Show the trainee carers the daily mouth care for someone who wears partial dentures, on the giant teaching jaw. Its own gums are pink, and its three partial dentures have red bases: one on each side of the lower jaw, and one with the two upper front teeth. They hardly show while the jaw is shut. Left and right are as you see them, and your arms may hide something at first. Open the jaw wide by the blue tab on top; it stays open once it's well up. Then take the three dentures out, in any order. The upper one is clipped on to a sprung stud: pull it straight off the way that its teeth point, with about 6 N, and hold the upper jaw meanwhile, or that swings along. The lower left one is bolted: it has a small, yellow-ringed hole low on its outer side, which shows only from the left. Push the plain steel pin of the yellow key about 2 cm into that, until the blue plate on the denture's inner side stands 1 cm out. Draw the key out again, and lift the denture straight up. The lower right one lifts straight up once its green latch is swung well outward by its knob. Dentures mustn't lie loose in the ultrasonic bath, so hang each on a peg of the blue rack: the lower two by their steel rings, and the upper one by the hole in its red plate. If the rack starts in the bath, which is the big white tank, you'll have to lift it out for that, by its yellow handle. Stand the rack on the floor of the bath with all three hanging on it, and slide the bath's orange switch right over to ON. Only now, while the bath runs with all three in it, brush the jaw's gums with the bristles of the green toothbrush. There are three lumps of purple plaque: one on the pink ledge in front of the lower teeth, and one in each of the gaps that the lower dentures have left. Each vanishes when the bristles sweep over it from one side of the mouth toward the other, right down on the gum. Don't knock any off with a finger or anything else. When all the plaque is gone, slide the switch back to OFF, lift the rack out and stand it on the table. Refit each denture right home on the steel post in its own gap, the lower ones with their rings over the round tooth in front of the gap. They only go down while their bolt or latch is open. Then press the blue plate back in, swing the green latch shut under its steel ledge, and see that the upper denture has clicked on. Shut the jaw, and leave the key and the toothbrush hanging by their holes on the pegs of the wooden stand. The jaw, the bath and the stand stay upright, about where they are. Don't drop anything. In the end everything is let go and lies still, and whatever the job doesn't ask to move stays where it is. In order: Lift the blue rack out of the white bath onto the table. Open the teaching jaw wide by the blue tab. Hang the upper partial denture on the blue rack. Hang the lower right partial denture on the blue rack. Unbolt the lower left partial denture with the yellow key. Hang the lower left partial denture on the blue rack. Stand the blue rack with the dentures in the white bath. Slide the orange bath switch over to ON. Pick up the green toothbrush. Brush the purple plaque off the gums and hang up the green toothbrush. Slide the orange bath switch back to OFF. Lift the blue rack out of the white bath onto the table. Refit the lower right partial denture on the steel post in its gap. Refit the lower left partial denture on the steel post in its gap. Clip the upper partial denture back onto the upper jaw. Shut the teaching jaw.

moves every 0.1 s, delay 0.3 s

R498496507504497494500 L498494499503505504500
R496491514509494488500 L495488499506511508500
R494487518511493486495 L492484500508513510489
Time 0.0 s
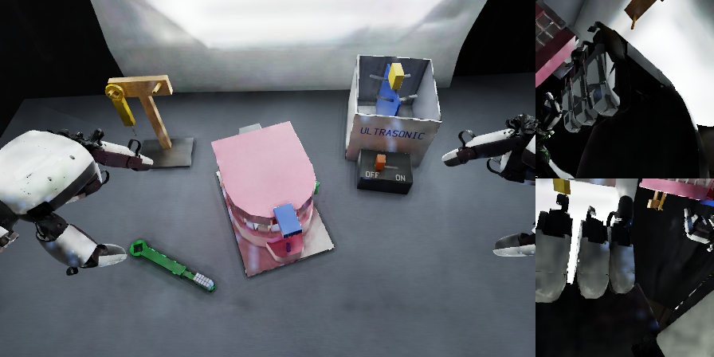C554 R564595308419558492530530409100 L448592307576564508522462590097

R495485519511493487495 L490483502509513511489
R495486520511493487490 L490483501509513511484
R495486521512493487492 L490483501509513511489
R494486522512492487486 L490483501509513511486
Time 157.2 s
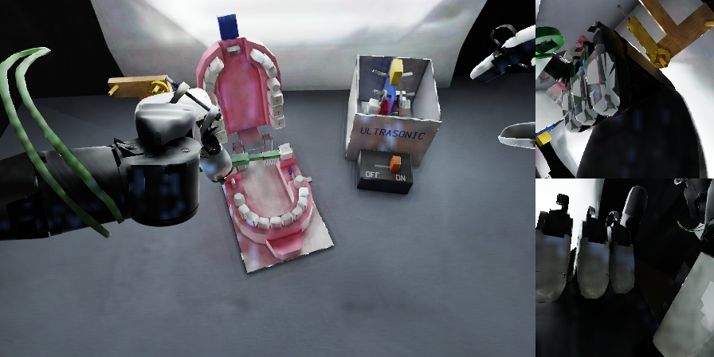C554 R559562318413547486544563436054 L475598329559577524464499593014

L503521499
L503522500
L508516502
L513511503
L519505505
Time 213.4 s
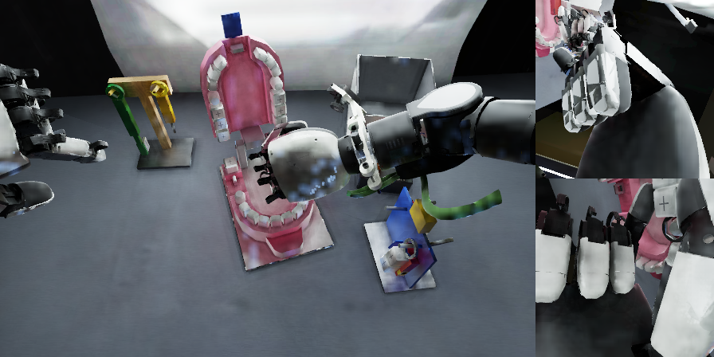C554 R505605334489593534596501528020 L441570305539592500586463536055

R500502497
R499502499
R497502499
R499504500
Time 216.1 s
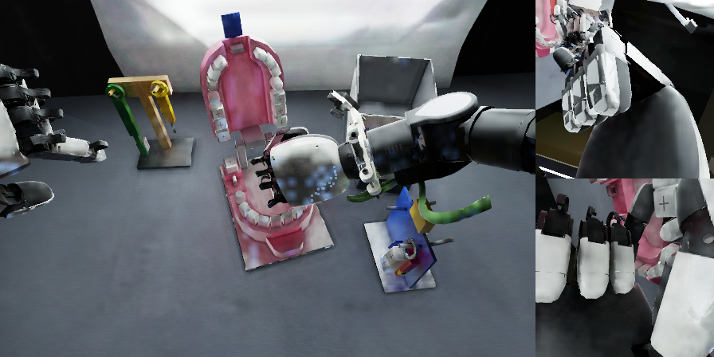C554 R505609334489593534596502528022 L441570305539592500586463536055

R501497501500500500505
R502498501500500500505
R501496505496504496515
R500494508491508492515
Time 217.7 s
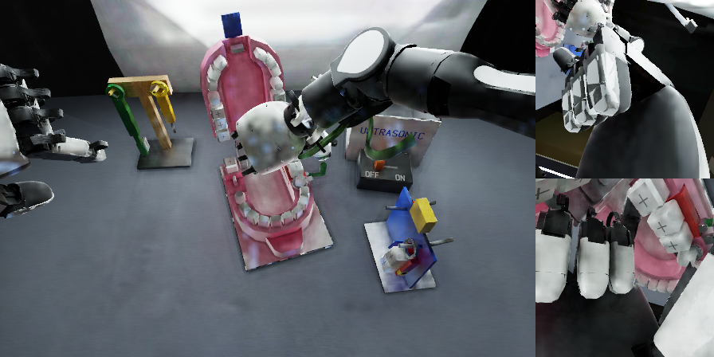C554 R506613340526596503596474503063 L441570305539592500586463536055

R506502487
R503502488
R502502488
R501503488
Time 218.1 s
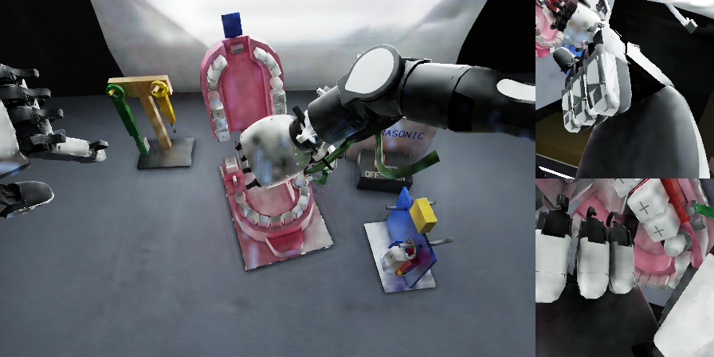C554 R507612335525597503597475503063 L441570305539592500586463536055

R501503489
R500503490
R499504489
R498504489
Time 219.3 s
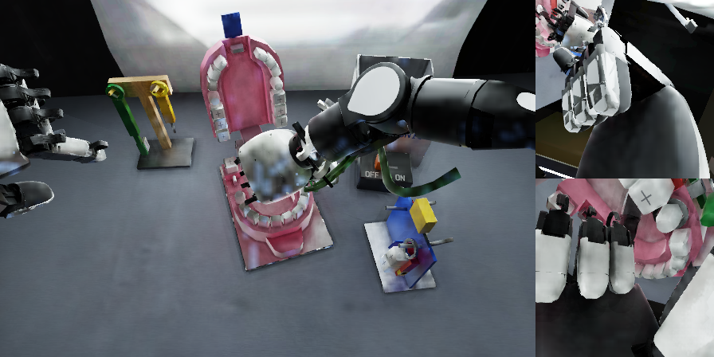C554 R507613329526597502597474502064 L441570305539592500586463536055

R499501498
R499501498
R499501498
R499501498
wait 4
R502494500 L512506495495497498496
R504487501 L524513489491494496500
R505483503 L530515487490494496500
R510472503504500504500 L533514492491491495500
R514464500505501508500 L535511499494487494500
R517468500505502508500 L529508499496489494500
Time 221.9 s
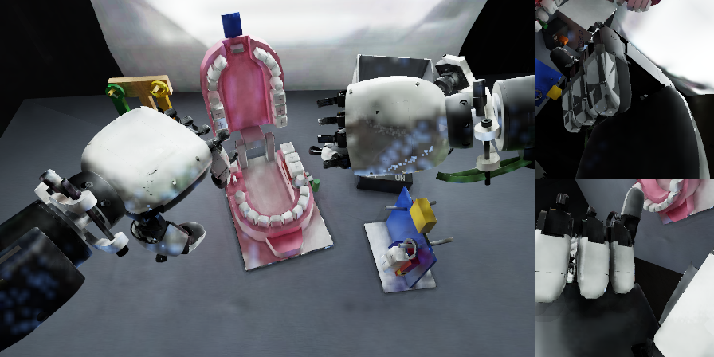C554 R529581320488597520599513493064 L479584302562578500545464582047

R541478500507510506500 L541516489490492492500
R542477500510510507500 L540517489489490492500
R537480499508509506500 L536515490491492493500
R538482498507509506500 L537515490491491494495
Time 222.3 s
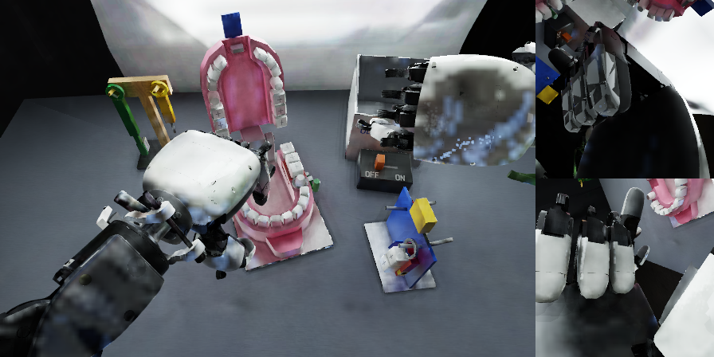C554 R542572320479592532595528484064 L493591299569572500529472591043

R539479499511509506500 L537517492490489495495
R533484498509507505500 L533515492492491496500
R520491500504504501500 L536514491493492495500
R509495502 L536514492492490494500
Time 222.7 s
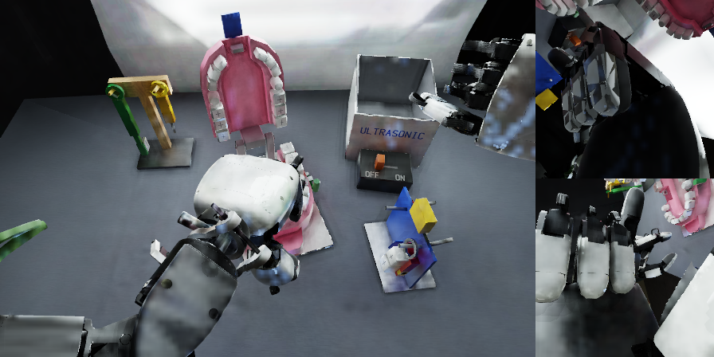C554 R554565318473585546589540478064 L505597297574567503512482598039

R504496502 L534513493493490495500
R503496503 L532510493494493495500
R504497503 L527507494496496495500
R504497503 L522505495497497496500
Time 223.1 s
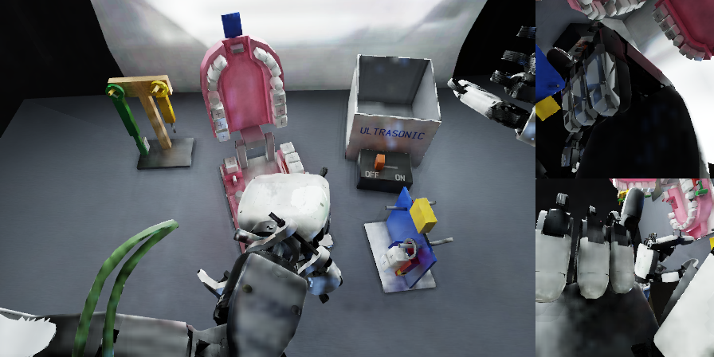C554 R558563318472583548587543476064 L516602295578563507498491600039

R504498503 L516505497497497497500
R503498502 L513503498498497498500
R502499501 L511503498498498498500
L510503498
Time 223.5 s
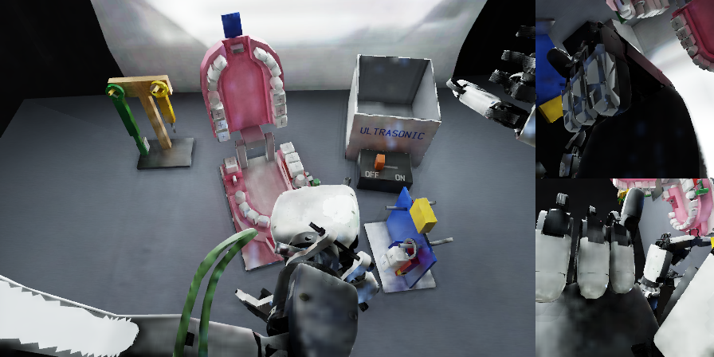C554 R558563318472583549587543477064 L524604293581559509492496600039

L508503499499498499500
L508502499498498498500
L508502499498498498500
L505501499
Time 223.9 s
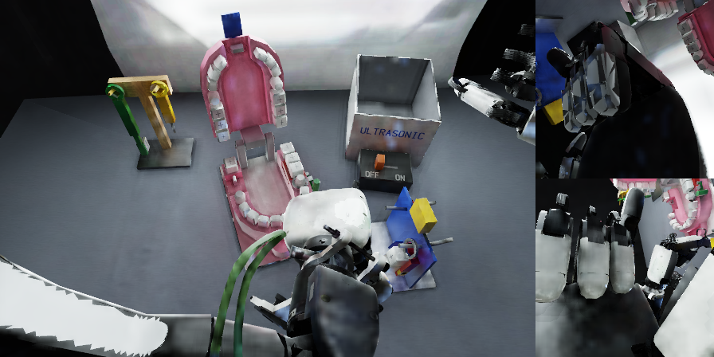C554 R559563318473583549587543477064 L527605293581557509490498599039

L503500499
hold
hold
hold
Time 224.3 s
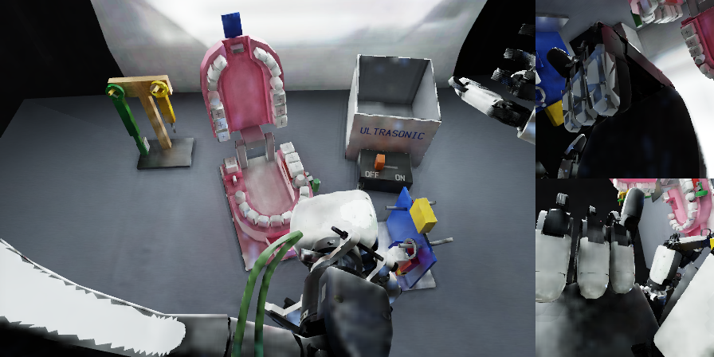C554 R559562318473583549587542477064 L529606292582556510488500599039

hold
L506504502
L511507503
L513507501
L512507500
L510506499
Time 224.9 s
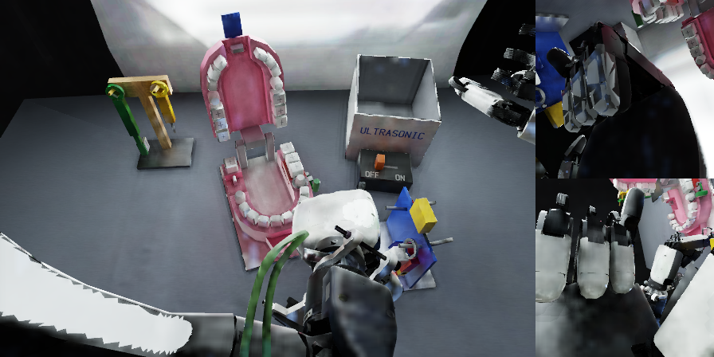C554 R559562318473583549587542477064 L531607293582556511487500599039

L509505500
L507504499
L504502499500501500463
L501501499500501500463
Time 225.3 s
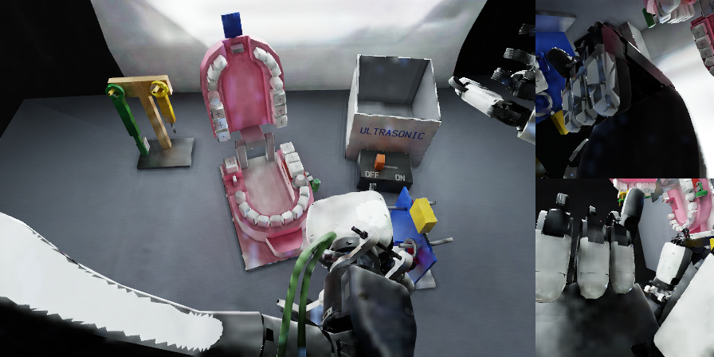C554 R559562318473583549587542477064 L534608294582556511487500599039

L500501500500500500479
L500501499500500500484
L499501500500500501484
L499501500499500500484
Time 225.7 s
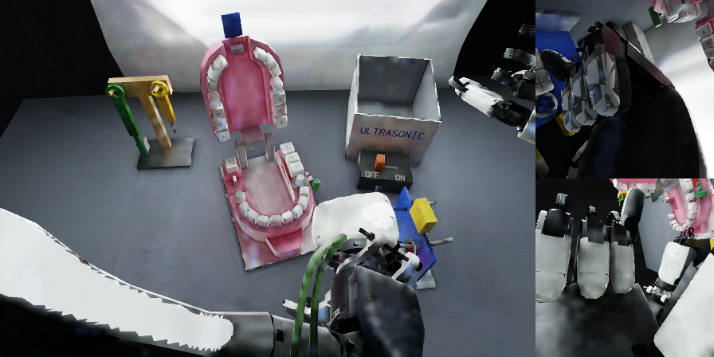C554 R559562318473583549587542477064 L536609294582556510487500599020

L500497500
L500492500
L500494500
L500495501
L500497501
L500498501
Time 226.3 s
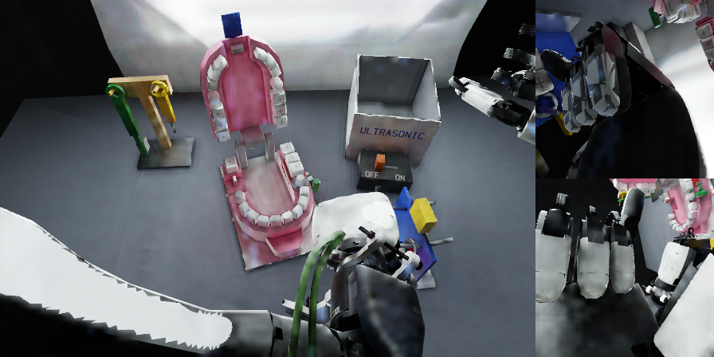C554 R559562318473583549587542477064 L535608293582556509487502599020

L500498501
L500498501
L500498501
hold
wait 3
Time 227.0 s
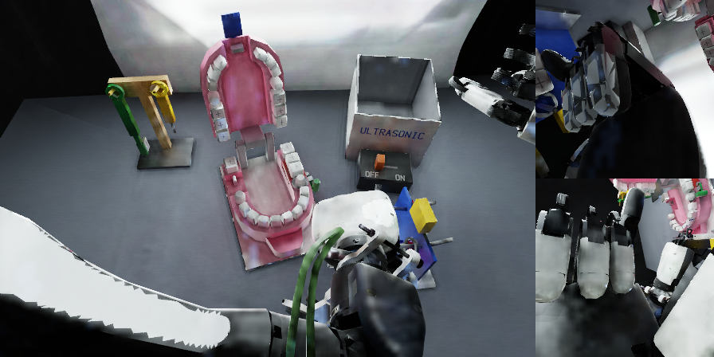C554 R559562318473583549587542477064 L535608293582556510487502599020

L496498500
L492496500
L488495500
L486495500
L485495500
L484496500
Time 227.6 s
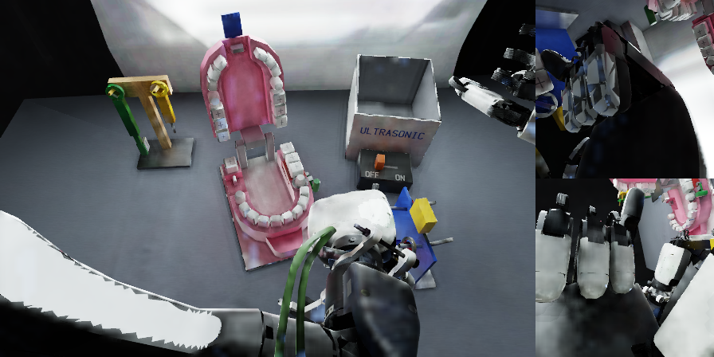C554 R559562318473583549587542477064 L533607293582556510487502599020

L479494502502502503490
L475491505503505505490
L473489512505508508490
L472488517507510511490
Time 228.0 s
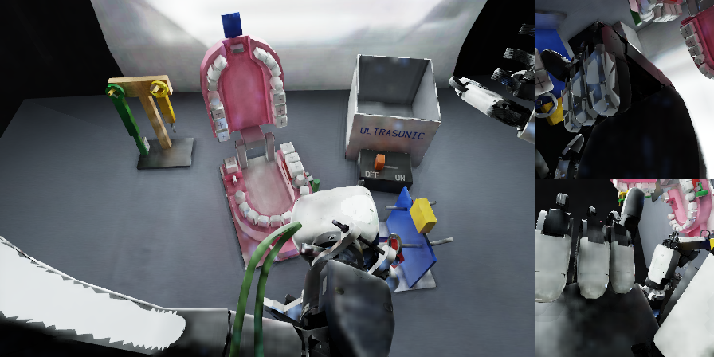C554 R559562318473583549587542477064 L528604293582557509489500599020

L474487521509511511490
L476488520508512511490
L476490519508512512490
L477489519508511511490
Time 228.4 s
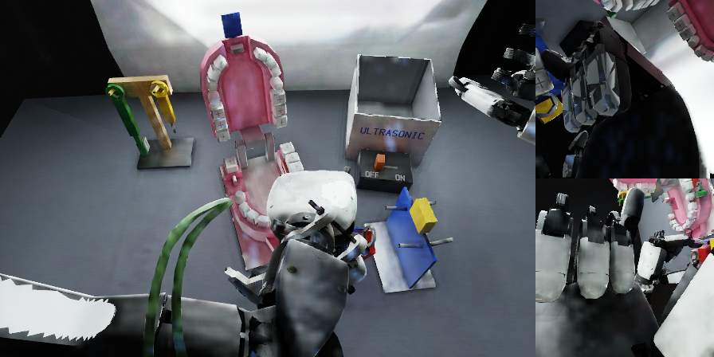C554 R559562318473583549587542477064 L519601297575566503502493600020

L477490519508512511490
L478491519508512511490
L477493519509512511490
L477494519509512511490
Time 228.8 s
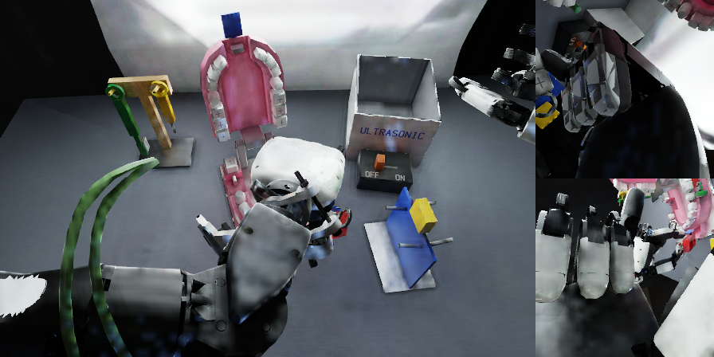C554 R559562318473583549587542477064 L510596304561579498525483595020

L476496519509512512490
L477497519509511511490
L477499518509511511490
L476501517509512512490
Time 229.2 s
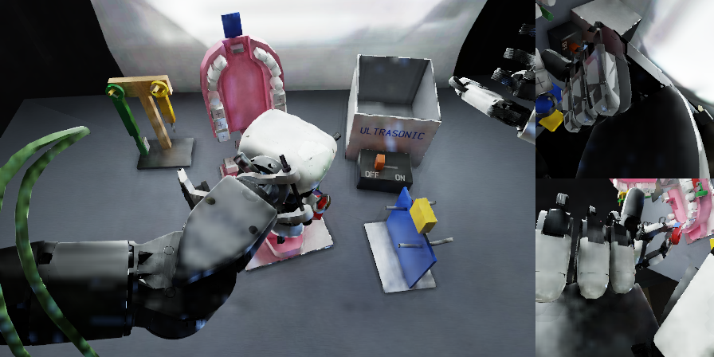C554 R559562318473583549587542477064 L503593310548588499545477586020

L476504517509512513490
L477505517509511513490
L478507516509511513490
L479508516510511513490
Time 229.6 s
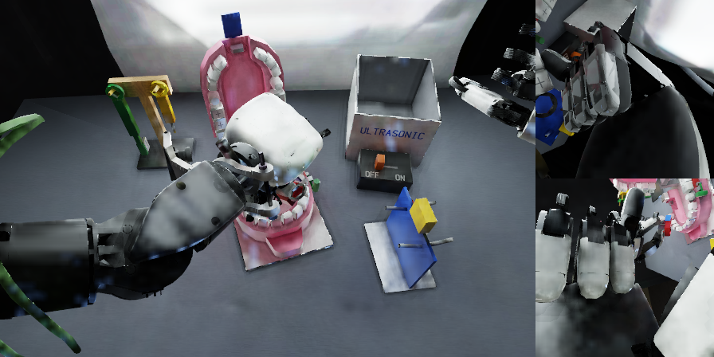C554 R559562318473583549587542477064 L496593317534594504563474573020

L479509515510511514490
L480509515510511515490
L483510514510510515490
L485510513509510513490
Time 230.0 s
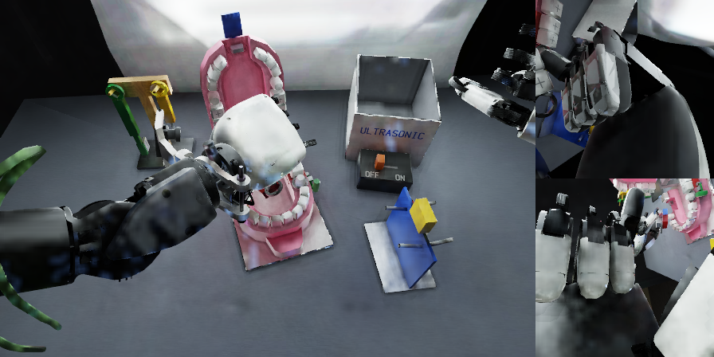C554 R559562318473583549587542477064 L490595322520597512578477559020

L491507507505506508490
L492506507506506508490
L494506506506507508490
L494506506506507508490
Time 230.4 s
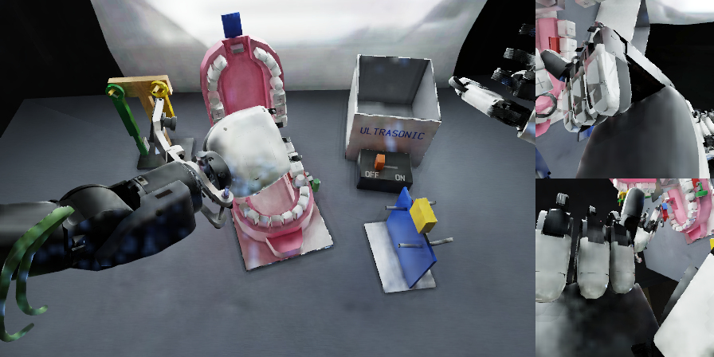C554 R559562318473583549587542477064 L484599327505598521587485546020

L496505504503504505490
L496505504503505505490
L496506504504506507490
L495506505506506508490
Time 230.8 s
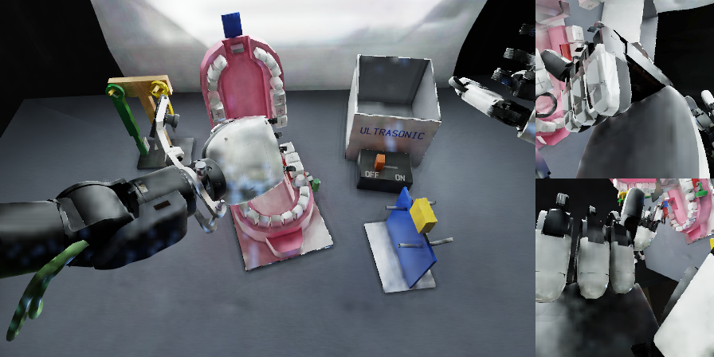C554 R559562318473583549587542477064 L482600328499596528592490538020

L495507504504505506490
L497504502502503503490
L499501501
hold
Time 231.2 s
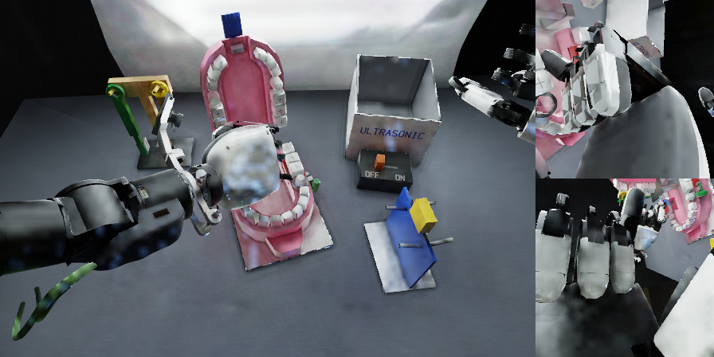C554 R559562318473583549587542477064 L481602330493594533595496530020

hold
hold
L500505500499500500490
L500508500498501500490
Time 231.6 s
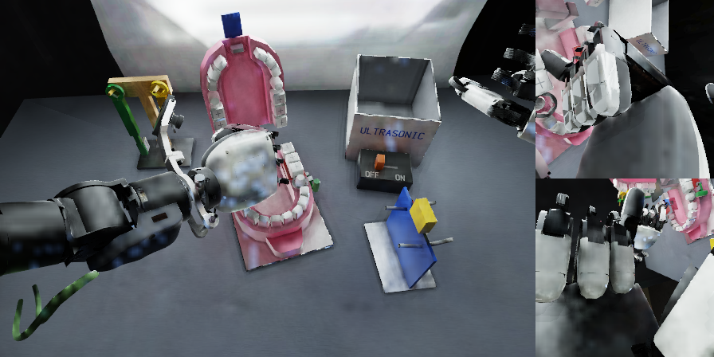C554 R559562318473583549587542477064 L480602330493594534596497529020

L500508500
L500507499
L501505500
L502504501
L500503502
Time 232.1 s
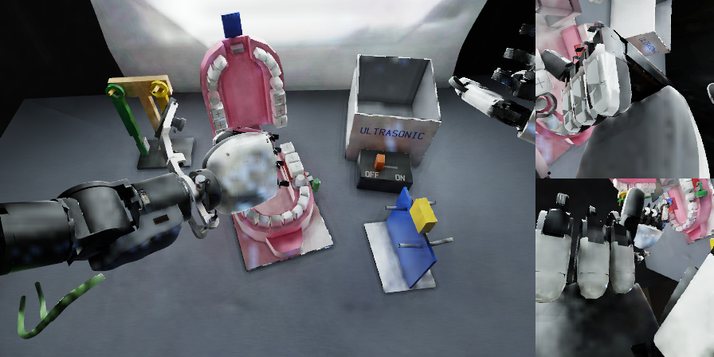C554 R559562318473583549588542477064 L481604330493594534596497528020

L498502502
L498502500
L497501499
L499502498
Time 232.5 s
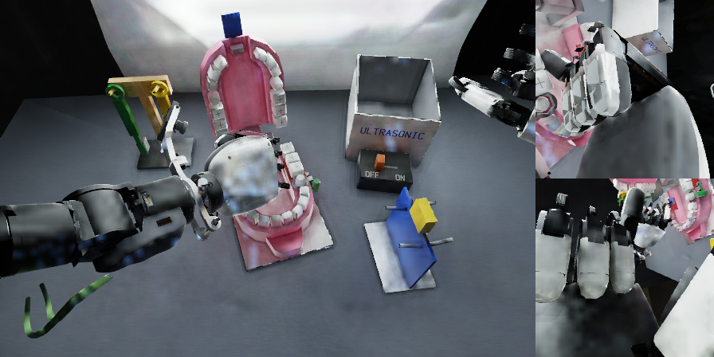C554 R559562318473583549588542477064 L481606330493594533596497528020

L502502498
L502503499
L501504501
L500505501
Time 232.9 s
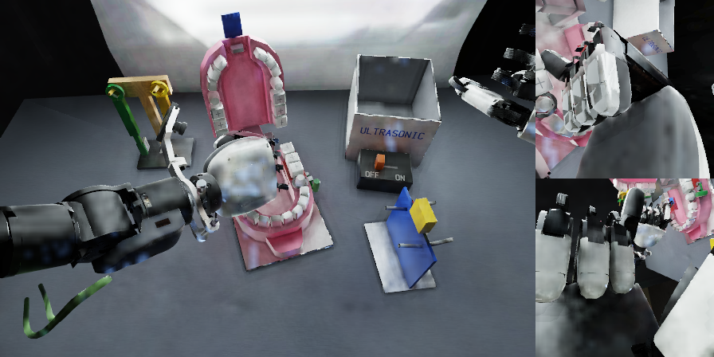C554 R559562318473583549588542477064 L480606330493594534596497528020

L499506500
L500507500
L500507500
L501505500
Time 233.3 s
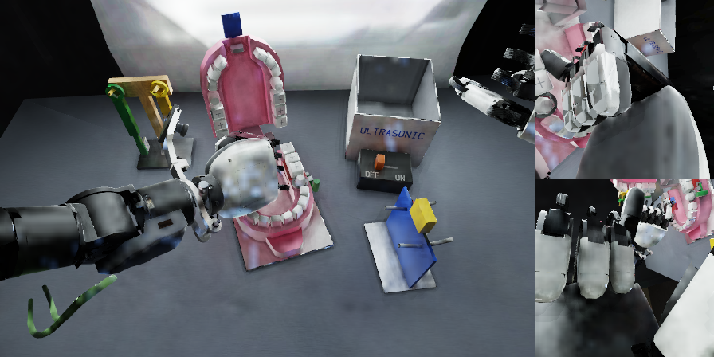C554 R559562318473583549588542477064 L481607330493594533596497528020

L501503500
L500503500
L500503500
L500502500
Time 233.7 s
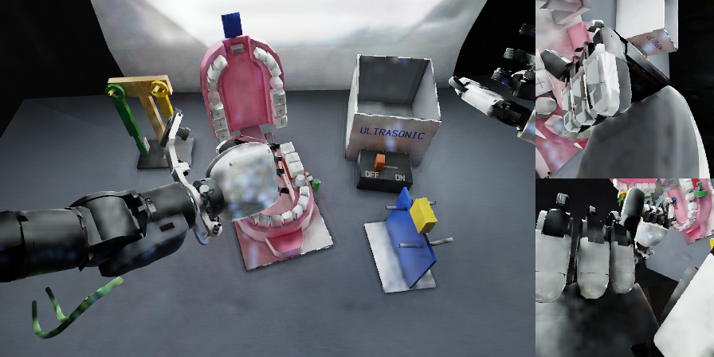C554 R559562318473583549588542477064 L481609330493594534596497528020

L501502500
L501502500
L501502500
L501502500
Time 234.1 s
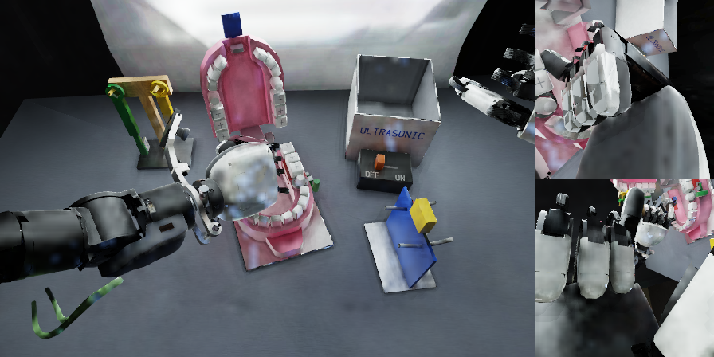C554 R559562318473583549588542477064 L481609331494594534596497528020

L501502500
L501502500
L501502500
L501502500
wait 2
L501502500500500501540
L501502500500500501540
L500502499499500500532
L499500499499500500519
L498499500500500500512
L499499500500500500508
L499499500500500500506
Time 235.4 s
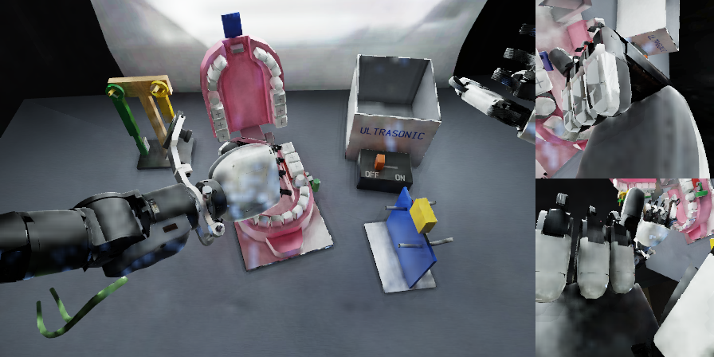C554 R559562318473583549588542477064 L481610330493594533596497528047

L499499500500500500505
L500499500500500500505
hold
L499501500500499502500
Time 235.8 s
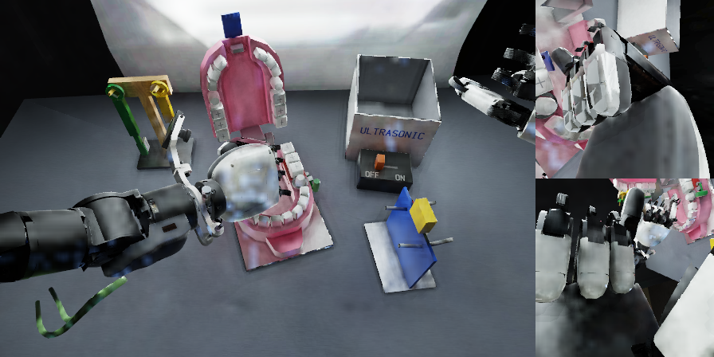C554 R559562318473583549588542477064 L481610330493594533596497528051

L498503499500499504500
L500506498
L500508498
L501510498
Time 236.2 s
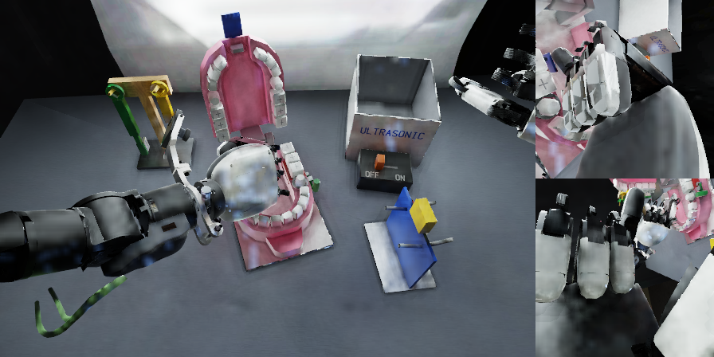C554 R559562318473583549588542477064 L480609331490594534596500528052

L501508499
L500505499500500500464
L500502500500500500464
L500501500499500500476
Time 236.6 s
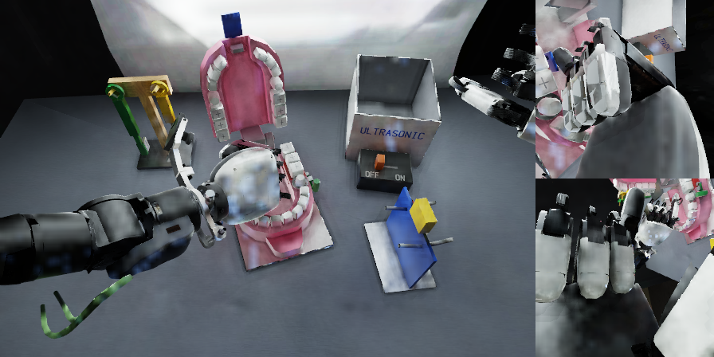C554 R559562318473583549588542477064 L480612330490594533596500528052

L500501500499500500492
L499501500500500500492
L500500500500500500492
hold
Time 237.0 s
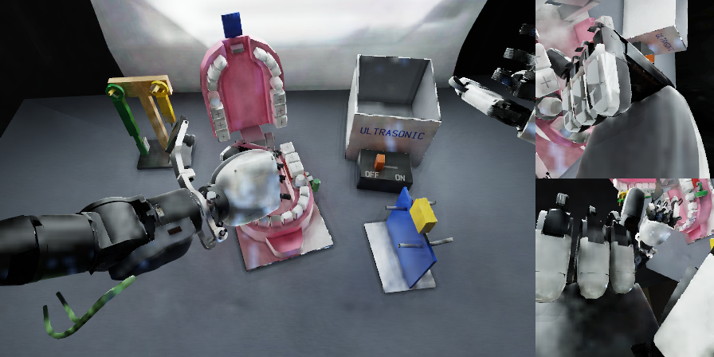C554 R559562318473583549588542477064 L481612330490594533596500528030

hold
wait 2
L500500500500500500517
L500500500500500500517
L500500500500500500511
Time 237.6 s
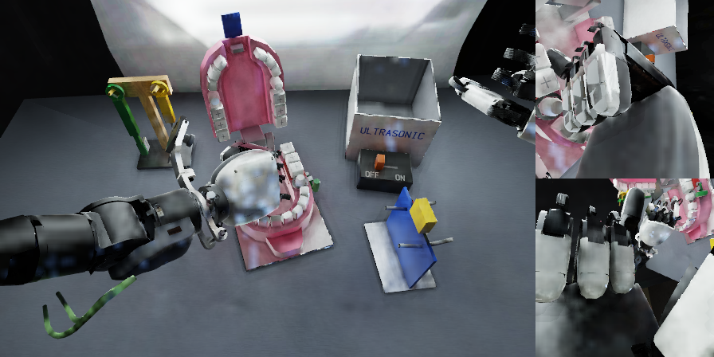C554 R559562318473583549588542477064 L481612330490594533596500528030

L500500500500500500508
L500500500500500500506
L500500500500500499505
L500500500500500500505
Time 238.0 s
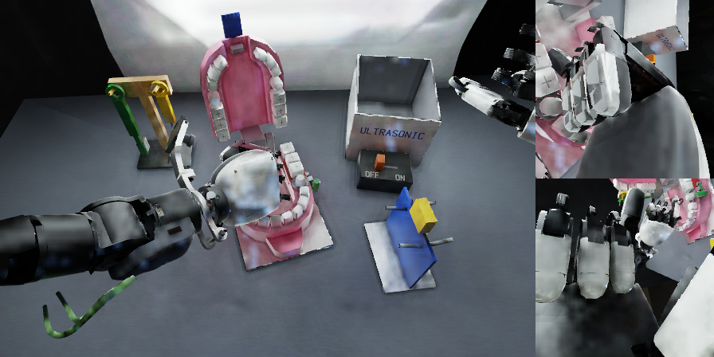C554 R559562318473583549588542477064 L480612330490594533596500529037

hold
hold
hold
hold
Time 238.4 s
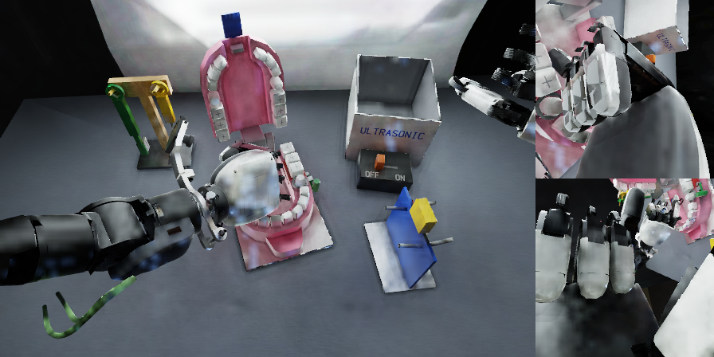C554 R559562318473583549588542477064 L480612330490594533596500529038

hold
R499507499495503505500 L500486500
R499515497489506509500 L500472500
R498520495486507510500 L493463496501498496500
R495520494487506510500 L485464492501497493500
R496514496491504507500 L483476492500497495500
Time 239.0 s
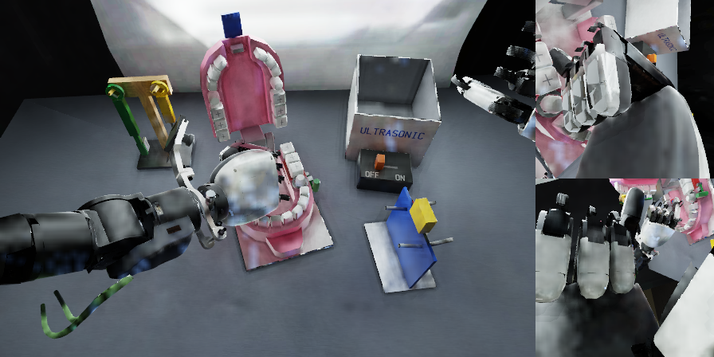C554 R560564318471584545584545469064 L481609330490594532596501529038

R495513496492503506500 L479479491499497494507
R496513496491504507500 L475478485498496491507
R497514495490504507500 L473477485499497492507
R497514495490504507494 L471476485498497491510
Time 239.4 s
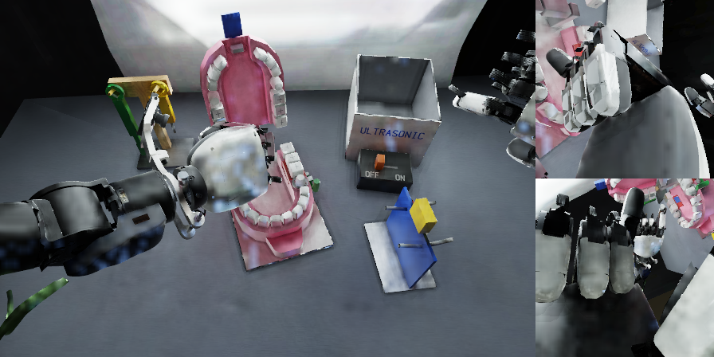C554 R560570317466586537577548458064 L477599327497595531595493531039

R497515496490505507494 L470475485498498490510
R497515496491505507495 L471477486498499491508
R496515496491504507500 L470476487497500492511
R496516496490505508500 L469476486496501492509
